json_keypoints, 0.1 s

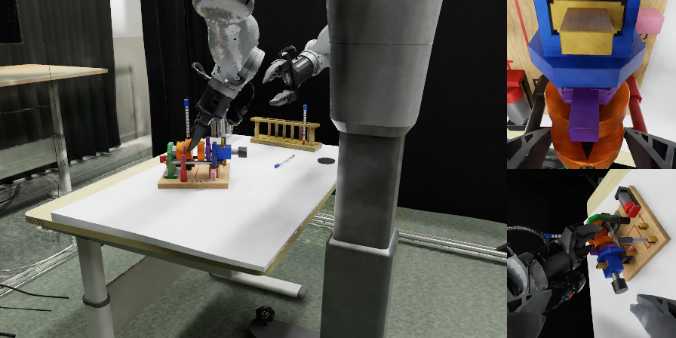R 335 -379 206, 35 86 -37, -12 -35 -93, 65. L 454 -138 95, 45 23 -86, -46 89 0, 52. Camera -139 736 389, 41 -85 -32, -90 -43 0
{"right": {"points": [292.6, -481.7, 251.1, 339.5, -363.4, 245.9, 329.6, -393.7, 166.9]}, "left": {"points": [399.8, -165.7, 198.6, 437.5, -106.2, 95.0, 470.4, -170.3, 95.2]}}

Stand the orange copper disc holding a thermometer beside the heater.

{"right": {"points": [292.4, -481.5, 250.8, 339.4, -363.1, 246.0, 329.5, -393.5, 166.5]}, "left": {"points": [399.3, -167.1, 194.8, 446.5, -125.9, 91.2, 460.7, -153.7, 91.3]}}
